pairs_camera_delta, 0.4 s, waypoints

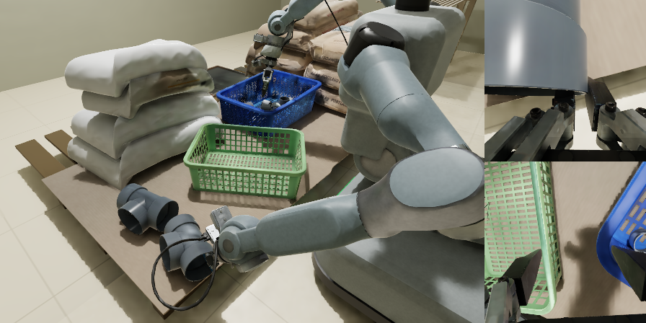R 97 -302 1287, -18 91 38, 15 -35 92, 71. L -76 285 827, -27 45 85, 85 -30 43, 11. Camera 756, 0 -82 -58

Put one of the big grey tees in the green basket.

R: position x=-1 y=-1 z=+1 rotation rx=+0.0 ry=-0.1 rz=+0.3 | L: position x=-1 y=-36 z=-23 grip=-11
